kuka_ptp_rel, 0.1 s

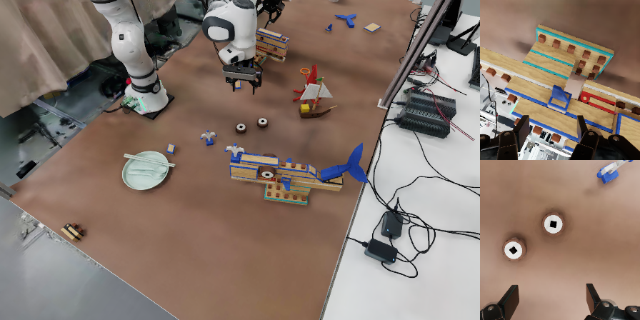R joints 39 -7 -23 -146 -5 140 94, 428 -396 159, 0 0 -100, -96 -28 0, 80. L joints -20 -4 -27 -149 -93 139 -72, 266 88 179, -15 -76 -63, 94 9 -34, 59. Camera 838 -1160 901, -28 50 -82, 88 48 -1

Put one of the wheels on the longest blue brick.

R: PTP_REL {A1 -0.10, A2 0.37, A3 -0.14, A4 0.00, A5 0.10, A6 0.37, A7 0.03}
R: GRIP(80.4)
L: GRIP(59.3)
